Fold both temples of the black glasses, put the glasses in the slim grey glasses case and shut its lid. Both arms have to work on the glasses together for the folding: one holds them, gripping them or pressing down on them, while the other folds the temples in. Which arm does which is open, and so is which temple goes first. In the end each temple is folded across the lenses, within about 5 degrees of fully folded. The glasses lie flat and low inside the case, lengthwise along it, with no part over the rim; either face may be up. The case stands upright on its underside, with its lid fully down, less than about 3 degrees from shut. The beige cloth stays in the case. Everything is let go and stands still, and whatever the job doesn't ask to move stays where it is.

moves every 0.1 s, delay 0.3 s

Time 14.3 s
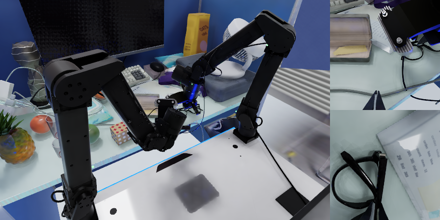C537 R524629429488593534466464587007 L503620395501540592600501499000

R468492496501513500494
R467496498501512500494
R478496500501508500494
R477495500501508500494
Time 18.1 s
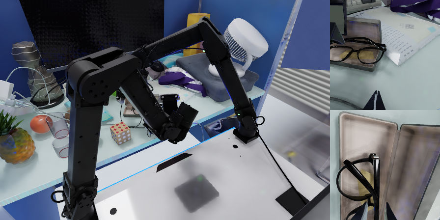C537 R477625428498593537491463592021 L503620404480539590598500521000

R500502501 L496504510500489501500
R500497500 L496504510500489501500
R500491500 L496503510500489501500
R495491502500503500496 L495504509499490501500
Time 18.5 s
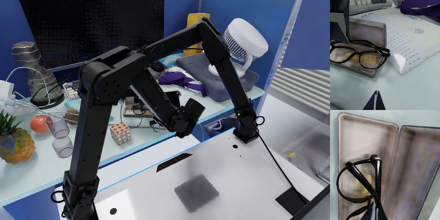C537 R477626428498593537490463592005 L503620408469539586594500534000

R491492503500506500496 L495503507499491501500
R491497503500507500496 L496503505499493502500
R497501502500505499496 L496503502500496502500
R497500502500504500496 L496502502500496502500
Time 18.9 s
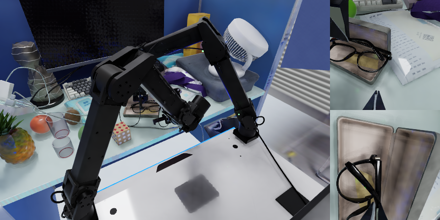C537 R475623429498593537493463593005 L503621413459540582589500545000

R495500502501505500496 L497501503500496501500
R493500502501505500496 L497502504500495501500
R494501503501505499496 L497502504500495502500
R495500502500505500496 L496502503500495502500
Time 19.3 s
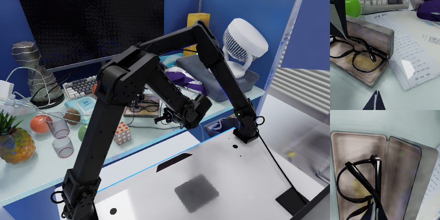C537 R473623429501593537498463593005 L503621414455540580587500549000

R498500501500503500496 L496501501500497502500
L497501499
L498501499
L498501499
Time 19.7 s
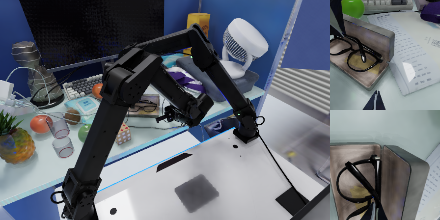C537 R471624430503593537503463593005 L502622416451540578584500554000

L498501499
hold
hold
hold
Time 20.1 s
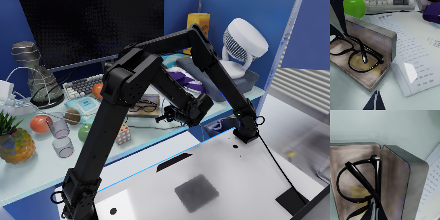C537 R471624430503593537503463593005 L502622416450539577584501554000

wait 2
R500502500 L495502507
R501505499 L490503515
R500508499 L488504520
R500509499 L489505521
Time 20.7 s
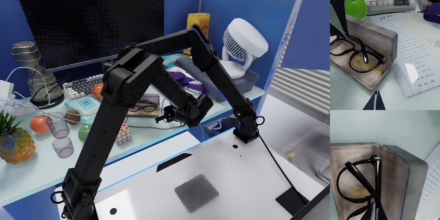C537 R471624430503593537503463593005 L501622416450539577584501554000

R499506499 L496504512
R500506499 L498504511499503499500
R499506500 L497504512499503499500
R500506500 L496504513
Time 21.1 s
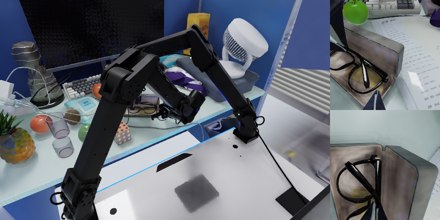C537 R471626430503593537503463593005 L496623423448538576583501556000

R500504500 L498503509
R500503499 L499503507
R499503499 L501503507
R500503499 L499502508
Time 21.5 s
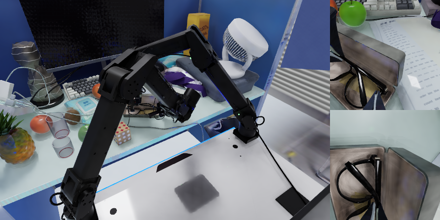C537 R471628430503593537503463593005 L493624426448538577583502555000

R500503499 L498503508
R500503500 L499502509
R500503500 L500502508
R501503499 L502501506
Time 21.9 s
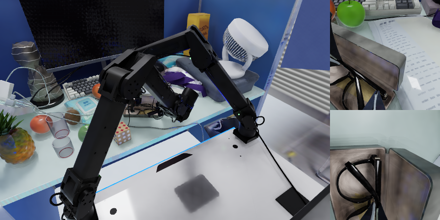C537 R471628430503593537504463593005 L492625428449538577584502555000

R501502499 L502500504
R501502499 L502500503
R501502499 L503500503
R501502499 L503500502
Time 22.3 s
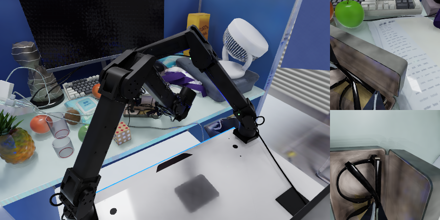C537 R471628430503593537504463593005 L492625429449538577584502554000

R501502499 L503500502
R501502499 L502500502
R500502498 L501499501
R500502498
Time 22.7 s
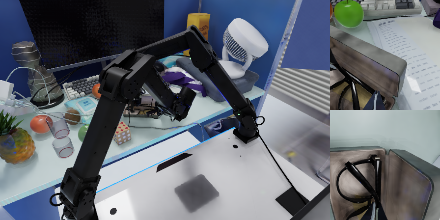C537 R471629430503592538503462592005 L492625430450539577584502554000

R500501498
R500501499
hold
hold
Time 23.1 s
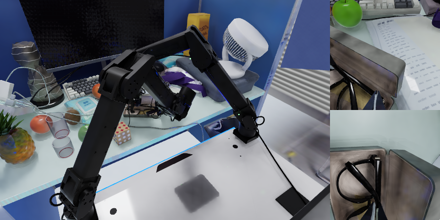C537 R471629430503592538503462592005 L492625430450539577584501554000

R500501499499500500508 L499505503500500500508
L497510506
R501502499 L498514504
R501503499 L499515501
R501506499 L500510500
R501510500 L500506499
R501512500 L500503499
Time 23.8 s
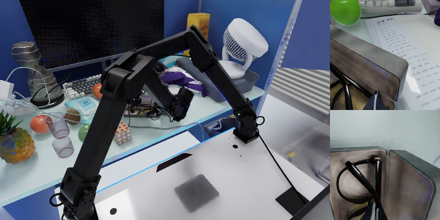C537 R471629430502593537504463593006 L491629432450539577584501554000

R501513499 L499502499
R501511499 L498501499
R500508499 L498501499
R500506499500500499514 L498501499
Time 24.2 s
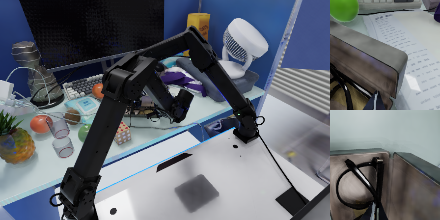C537 R471632430502593538504462593006 L492630432451540578585500553000

R500505499500500499509
R500494498500500500505 L500491498
R500486493 L501481498
R501481492 L509477486
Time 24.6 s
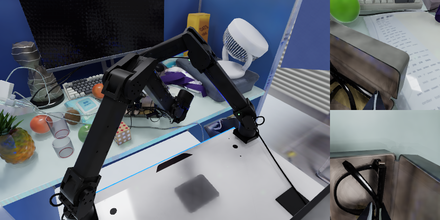C537 R471633430503593538503462592016 L491630432450539578584501554000

R500475494 L517478476
R498475499504501502500 L518486475
R502472499504501502514 L515491473
R506471499504501502514 L513493472
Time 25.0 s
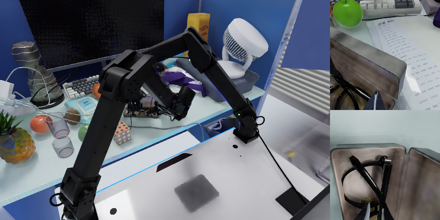C537 R472631427505594534502466594016 L494624428450539578585502553000

R506470500504501502508 L513493474
R503479502504500502500 L509495484
R503483503504500502511 L506495487
R503482503504500502511 L506494488
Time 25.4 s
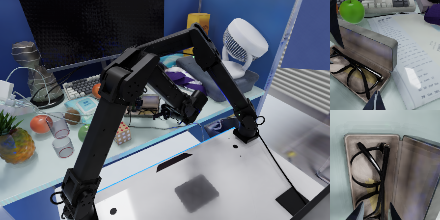C537 R474623424505594534502466594029 L501622417451539578585503553000

R502481502504500502506 L507494487
R502483502504500502500 L507495488
R501485503504501502500 L504496491
R501485504504501502500 L503496492
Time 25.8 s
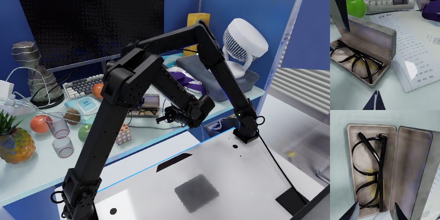C537 R476620424505594534502466594040 L504621413451539578585502553000

R501486503504501502500 L503496493
R500485503504500503500 L503497493
R500485503504500503500 L503497493
R499488504504500502500 L502498494
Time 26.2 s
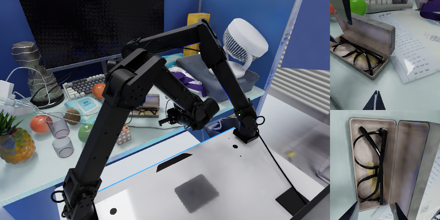C537 R477618423505594534502466594040 L505621410451539577585501553000

R499490504504500502500 L501499497
R498491504504500502500
R497491505504500502500
R497491505504500502500 L499498499
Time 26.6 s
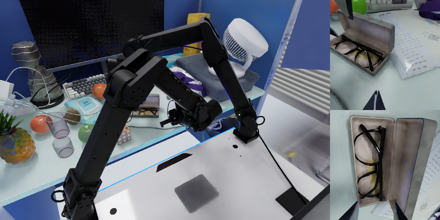C537 R478617423505594534502466594040 L506620408451539578585501553000

R497490505504500502500 L499498499
R498492504504500502500
R499494503
R499498502
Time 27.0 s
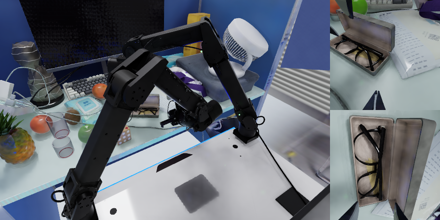C537 R478616423504593535502465594040 L506620408450539577584501554000

hold
hold
hold
hold
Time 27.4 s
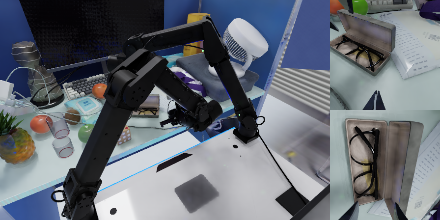C537 R477614424503593537503463593040 L506620408450539577584502554000

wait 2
R502500512
R504501524
R505505531
R505508529
R502515517
R499522507
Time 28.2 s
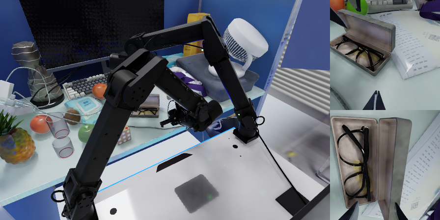C537 R479615431503592538505462592040 L506620408450539577584502554000

R497517489
R497510477
R496506469
R497505468
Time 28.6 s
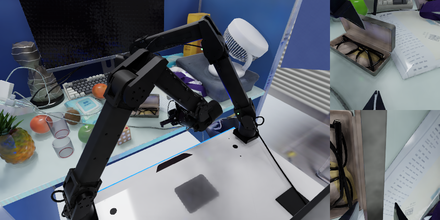C537 R480620435503592538504462592040 L506620408450539577584502554000

R498510470
R499514472
R499519476
R498523479
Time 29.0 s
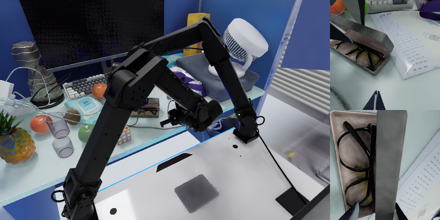C537 R479623425503592539502461592040 L506620408450539577584502554000

R498519487
R499515493
R500492496
R500475496
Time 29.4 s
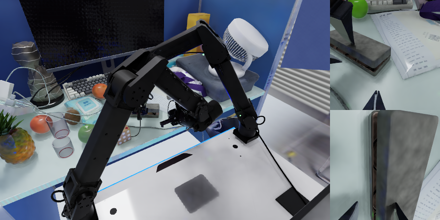C537 R479629417503592539503461592040 L506620408450539577584502554000

R500462496
R500457496
R502475496
R504492497
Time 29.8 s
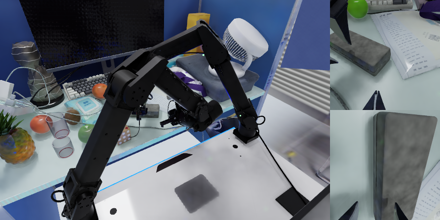C537 R478622417502592539504461592040 L506620408450539577584502554000

R503501497
R501501497
R501501497
R501501497
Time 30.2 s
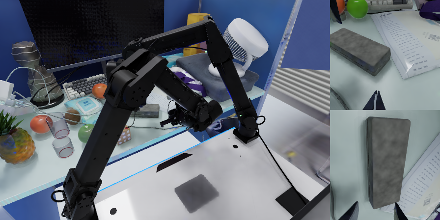C537 R478615416502592539503461592040 L506620408450539577584502554000

R500501498
hold
hold
hold
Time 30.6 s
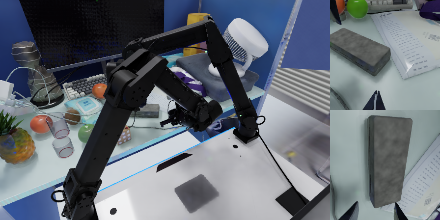C537 R478615416503592538503462592040 L506620408450539577584502554000

R500489500500500500516 L501496499500500500520
R500477500500500499516 L501492497500500500520
R500473500500500499520 L502490496500500500533
R502478500500500499513 L501491497500500500523
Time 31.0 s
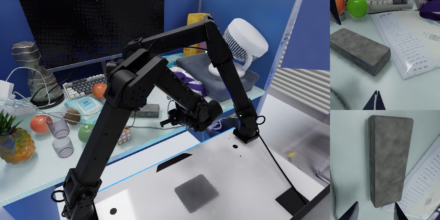C537 R478614416503593538503462593047 L506620408450539577584502554008

R504484500500500498507 L501494497500499500512
R503491500 L500496498
R502493500500500499512 L500497498500500500521
R501493500500500499512 L500499499499500500521
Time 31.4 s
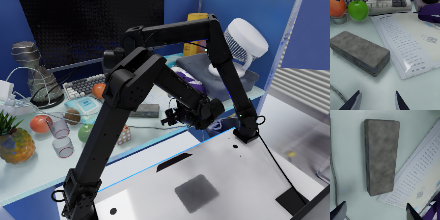C537 R478604416502593538503462593067 L507616407450539577584501554040

R500492500500500500507 L500498499500500500512
R501493500 L500498498
R501493500 L500498498
R501493500 L500497499
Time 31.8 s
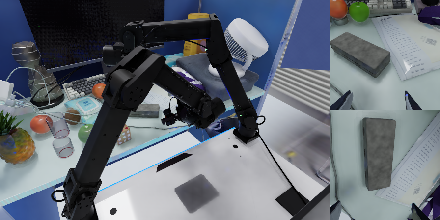C537 R478601416502593538503462593078 L507615407450539577584501554061

R501494500 L500497499
R500497500 L500498499
hold
hold
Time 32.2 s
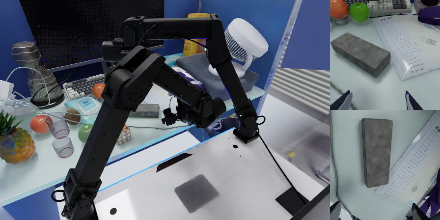C537 R478598416502593538503462593078 L507614406450539577584501554061

hold
hold
hold
hold
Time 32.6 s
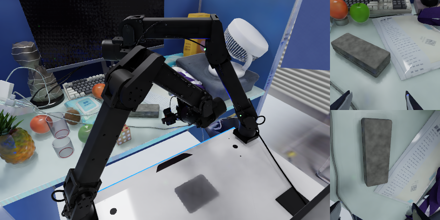C537 R478598416503593538503462593078 L507614406450539577584501554061

hold
hold
hold
hold
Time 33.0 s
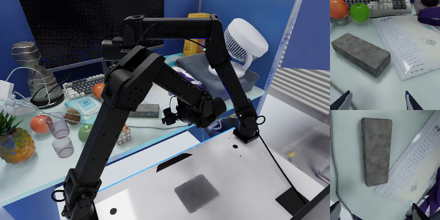C537 R478598416503593538503462593078 L507614406450539577584501554061

hold
hold
hold
hold
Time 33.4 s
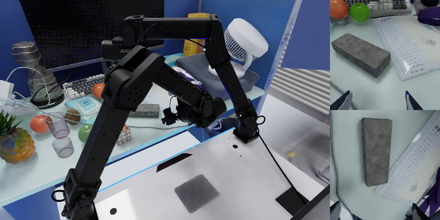C537 R478598416503593538503462593078 L507614406450539577584501554061

hold
hold
hold
hold
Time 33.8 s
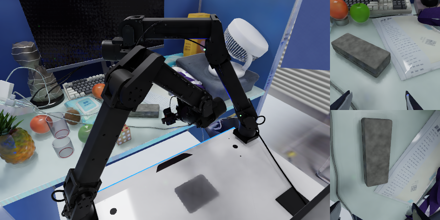C537 R478598416503593538503462593078 L507614406450539577584501554061

done
